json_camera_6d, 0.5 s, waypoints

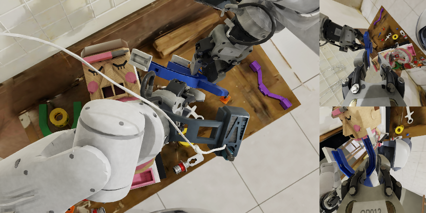R 73 -66 798, -52 47 71, 84 14 53, 20. L 46 -7 700, 45 -23 86, -20 92 35, 27. Camera 1114, 0 -26 -97
{"right": {"position": [0.073, -0.066, 0.798], "rotation": [-0.146, -0.871, 0.469, 0.839, 0.142, 0.525], "gripper": 0.020}, "left": {"position": [0.046, -0.007, 0.700], "rotation": [0.870, 0.332, -0.365, -0.203, 0.915, 0.348], "gripper": 0.027}}

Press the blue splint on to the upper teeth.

{"right": {"position": [0.074, -0.066, 0.799], "rotation": [-0.150, -0.873, 0.464, 0.838, 0.137, 0.528], "gripper": 0.005}, "left": {"position": [0.068, -0.019, 0.695], "rotation": [0.877, 0.359, -0.319, -0.273, 0.919, 0.283], "gripper": 0.026}}
